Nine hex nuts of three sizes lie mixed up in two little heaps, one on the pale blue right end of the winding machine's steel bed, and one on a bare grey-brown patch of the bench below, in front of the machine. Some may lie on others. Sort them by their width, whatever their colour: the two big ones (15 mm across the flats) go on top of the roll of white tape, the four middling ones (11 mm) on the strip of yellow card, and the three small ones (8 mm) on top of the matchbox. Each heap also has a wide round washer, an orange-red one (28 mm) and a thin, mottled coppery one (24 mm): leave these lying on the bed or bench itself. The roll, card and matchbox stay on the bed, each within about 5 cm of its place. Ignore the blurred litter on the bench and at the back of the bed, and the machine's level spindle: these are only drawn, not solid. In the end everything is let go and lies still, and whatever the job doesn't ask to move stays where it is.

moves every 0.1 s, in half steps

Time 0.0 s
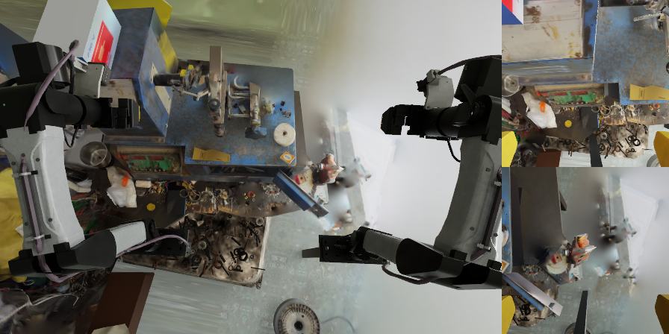C571 R598644326501589546600503493094 L423641334506588547600498492094

R493506509500502502486
R484514518500502502486
R460536543497506506480
R441556563496510512486
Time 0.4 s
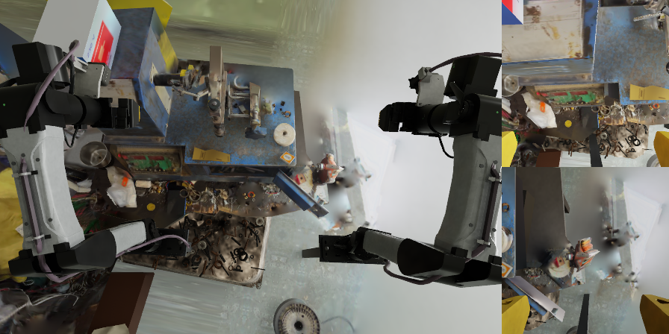C571 R593647331499588547600504495071 L423641334506588547600498492094

R425576581494518515480
R416586588492524517486
R412588591490526517479
R412590591490530515485
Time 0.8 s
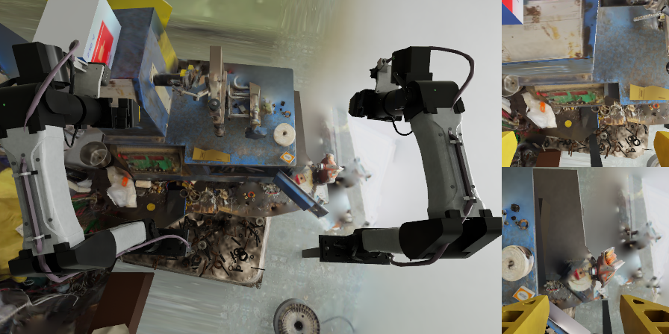C571 R578661347494589544599511491043 L423641334506588547600498492094

R410588591492530513480
R408588591493532511486
R406582591493532509493
R403570596497534506500
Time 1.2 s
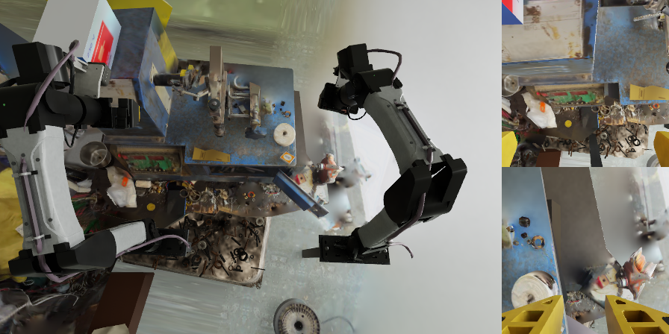C571 R562679361495593538597514480027 L423641334506588547600498492094

R398552602500536500500
R394548601501538496500
R399550592499538492500
R409554581499538490500
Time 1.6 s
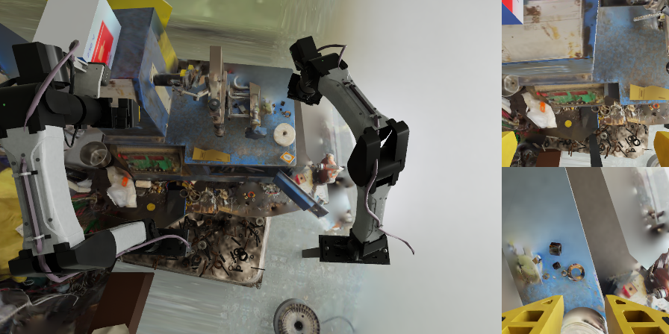C571 R543692376503595532594508467027 L423641334506588547600498492094

R433544564501534490500
R453534552505530493500
R475522537508522497500
R484516530510518497500
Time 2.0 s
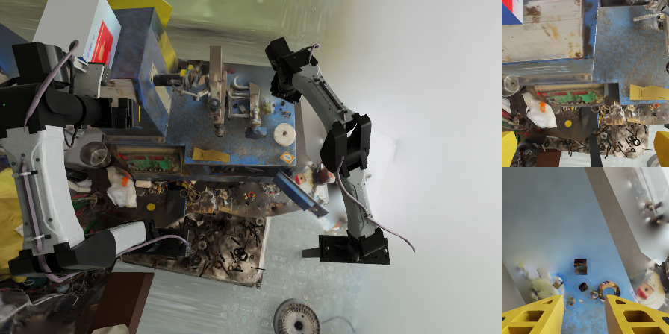C571 R536700382510595529590503457027 L423641334506588547600498492094

R490510519508512499500
R490508517506508499500
R491506511506506499500
R491506511506504499500
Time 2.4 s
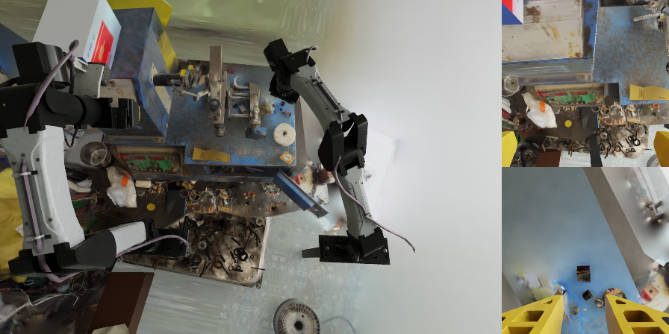C571 R535702384511595530589504455027 L423641334506588547600498492094

R491502509506504499500
R494504503
R494504503
R494504501
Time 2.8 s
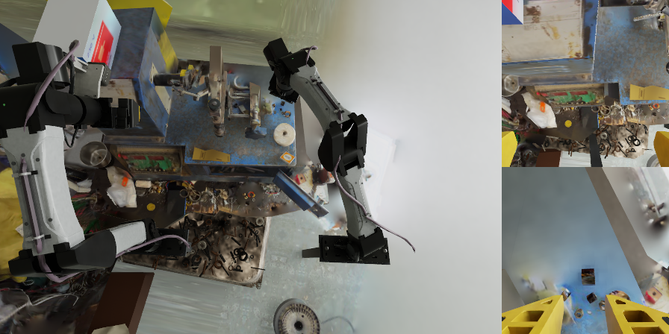C571 R535702384510595531589505454027 L423641334506588547600498492094

R496504501
R496504501
R496504501
R498506502
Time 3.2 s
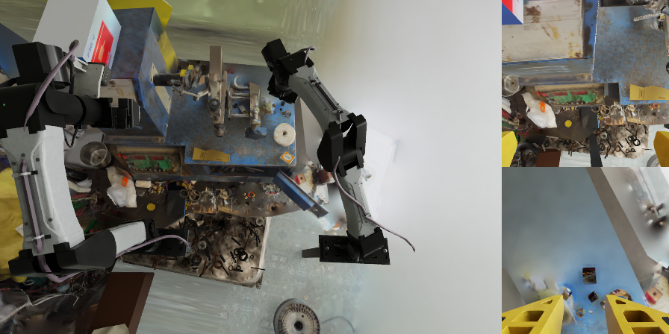C571 R534702384512594531588505454027 L423641334506588547600498492094

R500504502
hold
hold
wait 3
R505514505
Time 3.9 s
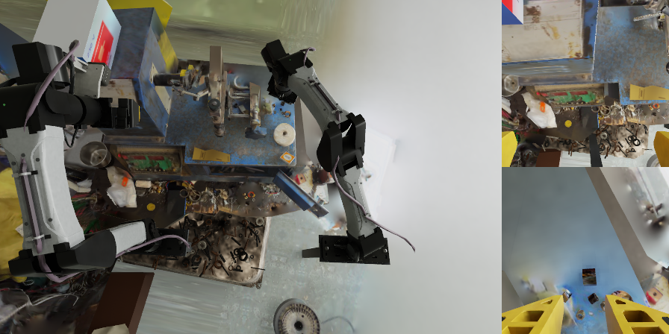C571 R534702385512594532588505453027 L423641334506588547600498492094

R511530507498498500500
R516548502494498497500
R516560498491498495500
R513558494489498495500
